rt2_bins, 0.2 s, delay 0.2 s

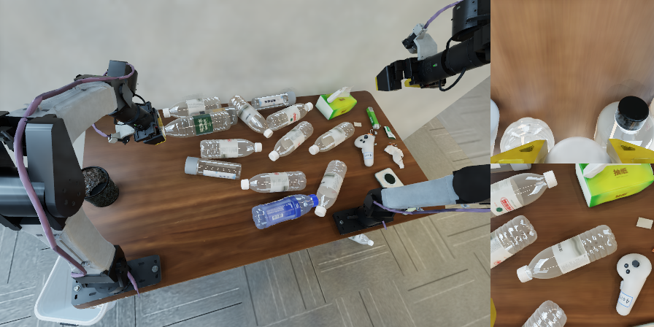R 276 -408 322, 48 1 -88, 0 -100 -1, 94. L 373 222 101, 16 -39 -91, 99 8 14, 31. Camera -69 145 687, 43 -23 -87, -24 -96 13

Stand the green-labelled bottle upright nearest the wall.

0 128 128 128 128 128 128 0 129 128 128 128 127 128 190
